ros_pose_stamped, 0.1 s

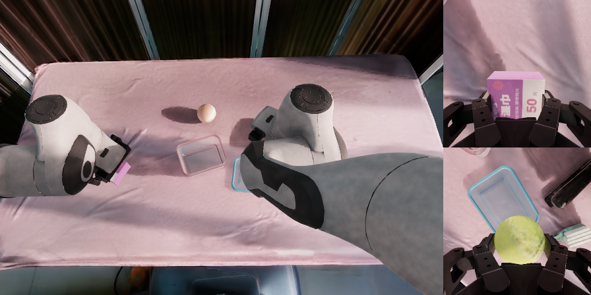R 435 -185 117, 1 0 -100, 79 -62 1, 62. L 421 271 98, 1 1 -100, -89 45 -1, 56. Camera 164 -43 846, 40 1 -92, 1 -100 -1
right_pose: {position: {x: 0.4355, y: -0.1846, z: 0.1166}, orientation: {x: 0.899, y: 0.437, z: 0.007, w: 0.002}}
right_gripper: {position: 0.0618}
left_pose: {position: {x: 0.4212, y: 0.2707, z: 0.0983}, orientation: {x: -0.524, y: 0.852, z: 0.001, w: 0.008}}
left_gripper: {position: 0.0557}

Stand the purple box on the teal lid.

right_pose: {position: {x: 0.4424, y: -0.1454, z: 0.1237}, orientation: {x: 0.924, y: 0.382, z: -0.001, w: -0.001}}
right_gripper: {position: 0.0218}
left_pose: {position: {x: 0.4125, y: 0.2638, z: 0.1099}, orientation: {x: -0.519, y: 0.855, z: -0.002, w: 0.000}}
left_gripper: {position: 0.0556}
